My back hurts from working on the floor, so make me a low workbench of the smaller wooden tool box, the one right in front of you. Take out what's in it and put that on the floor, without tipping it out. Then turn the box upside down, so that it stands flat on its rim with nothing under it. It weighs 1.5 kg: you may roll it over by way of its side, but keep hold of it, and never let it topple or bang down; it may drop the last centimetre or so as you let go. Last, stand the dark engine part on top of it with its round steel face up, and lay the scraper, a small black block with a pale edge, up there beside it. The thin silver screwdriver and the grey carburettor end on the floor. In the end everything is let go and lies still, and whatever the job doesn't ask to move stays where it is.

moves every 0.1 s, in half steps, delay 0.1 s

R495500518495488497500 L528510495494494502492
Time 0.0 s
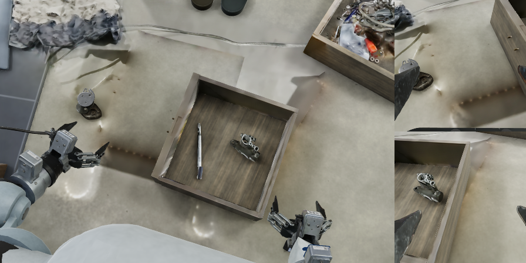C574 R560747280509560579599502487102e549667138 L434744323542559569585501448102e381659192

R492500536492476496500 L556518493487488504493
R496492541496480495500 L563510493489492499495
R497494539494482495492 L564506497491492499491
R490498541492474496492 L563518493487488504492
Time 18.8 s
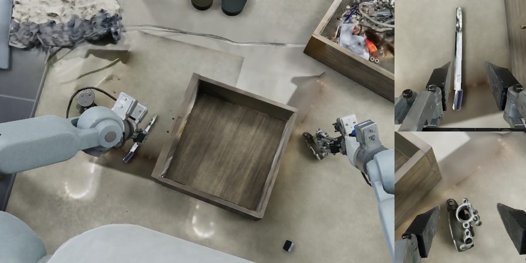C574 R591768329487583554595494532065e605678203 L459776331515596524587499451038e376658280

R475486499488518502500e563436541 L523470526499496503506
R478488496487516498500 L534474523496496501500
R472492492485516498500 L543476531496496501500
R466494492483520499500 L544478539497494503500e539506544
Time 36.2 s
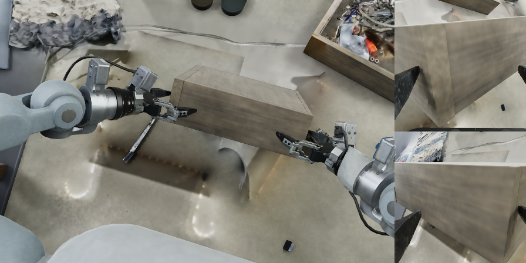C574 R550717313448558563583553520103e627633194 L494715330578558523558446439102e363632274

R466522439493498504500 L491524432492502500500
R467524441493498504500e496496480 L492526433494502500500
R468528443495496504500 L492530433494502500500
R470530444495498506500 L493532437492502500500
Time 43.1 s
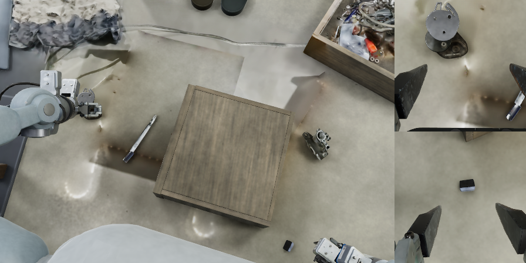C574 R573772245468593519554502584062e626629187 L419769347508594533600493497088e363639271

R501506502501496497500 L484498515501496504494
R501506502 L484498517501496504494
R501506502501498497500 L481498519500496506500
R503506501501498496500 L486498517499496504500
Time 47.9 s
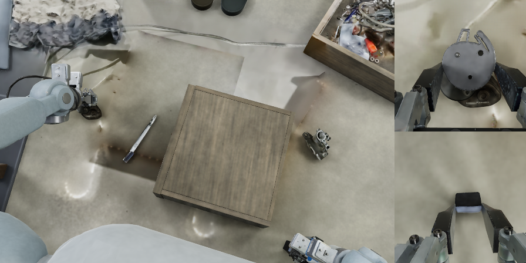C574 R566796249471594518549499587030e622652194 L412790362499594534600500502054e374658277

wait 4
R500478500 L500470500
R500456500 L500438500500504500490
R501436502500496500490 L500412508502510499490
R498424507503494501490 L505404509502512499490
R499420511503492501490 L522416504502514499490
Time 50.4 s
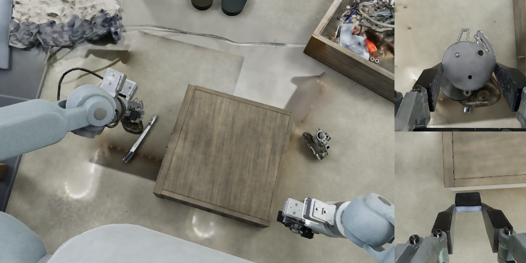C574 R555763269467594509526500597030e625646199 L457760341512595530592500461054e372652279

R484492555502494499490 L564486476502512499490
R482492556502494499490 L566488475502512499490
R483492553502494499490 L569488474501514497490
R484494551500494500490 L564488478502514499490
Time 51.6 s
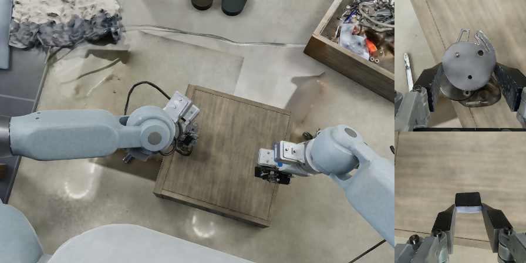C574 R541761299466594504509499600030e616661226 L495755324521594525578500437054e390661294

R491502532 L545494488502510499490
R495508525499496498490 L538502486500508500490
R495514518 L534508489501508502490e536486535
R493514519500496500490e485516513 L536508487502510499490e538478541
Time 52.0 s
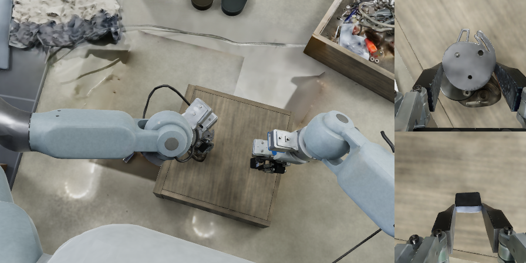C574 R539762305466594502505499600030e613663233 L505756320523594524573499432054e397663299

R498510513e488512508 L522506497503508501490
R499510509 L511512501
R501512504 L507514502502502499490
R501514502500498500490 L503516503e513478521
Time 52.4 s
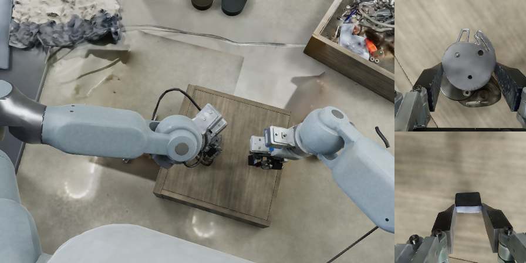C574 R538765307466594502503499600030e611665235 L509758318524594523570500428054e403661304

R500512500 L502514499e515472527
R500512500 L503510503501504502490
R500512500 L503510503
R500512500 L505512503
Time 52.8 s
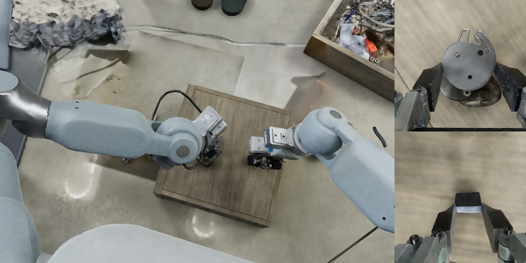C574 R538767307465594502502499600030e610666236 L509761318524594523569500428054e405658307

R500508500 L503506503e509484514
R500504500500500500531 L501502502501500497529e507482515
R500502500500500500531 L500500500502502499529
R499500498500500500527 L500500500500502500525
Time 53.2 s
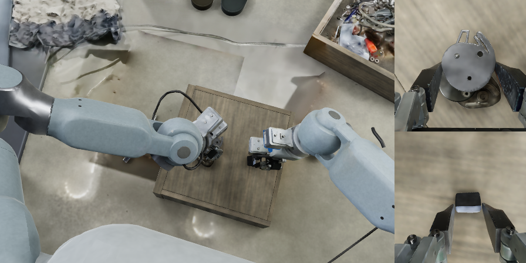C574 R538768308465594502502499600042e610667236 L510762318525594523569500427065e406657309

R499500498500500500509 L499500503500500500508
hold
hold
hold
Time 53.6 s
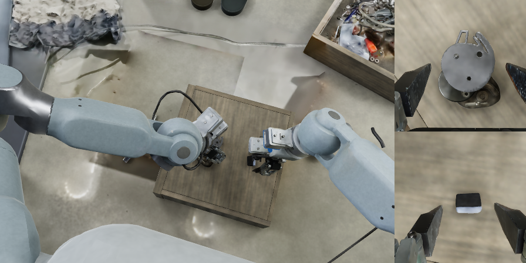C574 R538768307465594502502499600060e610666235 L510762318525594523569500427081e406656309

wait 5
R506476498 L499472498
R509450495 L497446499
R528436489 L480430502
R546434479 L455430504
R554432473 L440430502e436434489
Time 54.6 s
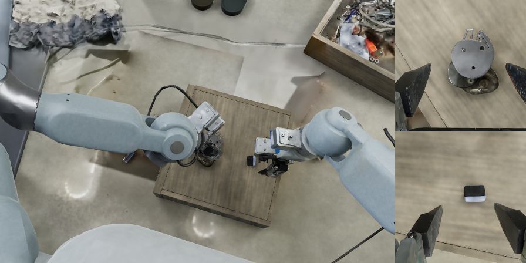C574 R543760304466594501502500600060e614662232 L505753319524594523569500428081e401651308

R547426475 L441424499e436428484
R533416484 L453414498
R526408490 L465406496
R511440501 L492438500
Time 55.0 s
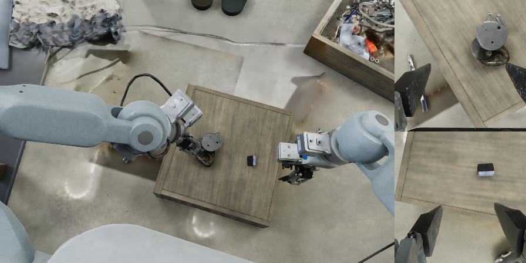C574 R552745298466594500502500600060e621653223 L493737318523595522569500428081e388639305

R502478508 L504474505
R497496503 L503496497
R497496503
R497496503
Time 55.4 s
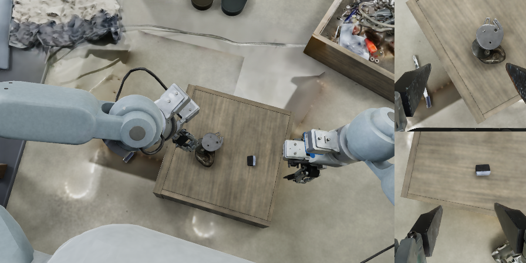C574 R553741298466594501502499600060e623650222 L493732319524594523569500427081e385635304

R497496503
hold
hold
hold
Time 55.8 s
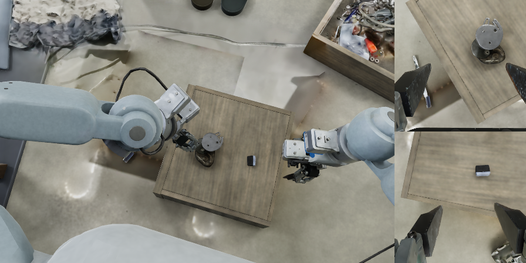C574 R553740298466594501502499600060e623650222 L493732319524594523569500427081e385635304

hold
hold
hold
hold
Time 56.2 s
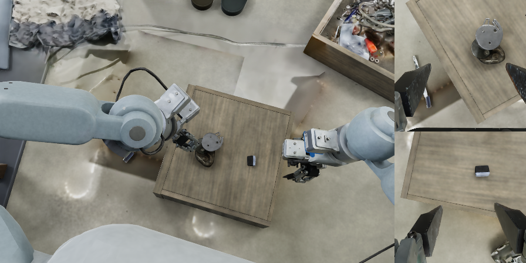C574 R553740298466594502502499600060e623650222 L493732319525594523569500427081e385635304

hold
hold
hold
hold
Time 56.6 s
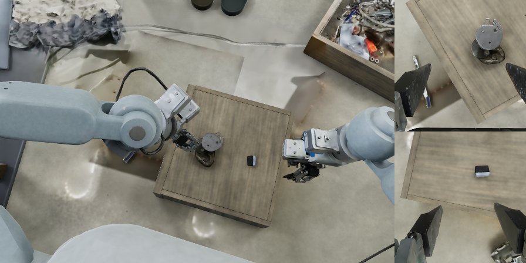C574 R553740298465594502502499600060e623650222 L493732319525594523569500427081e385635304

done
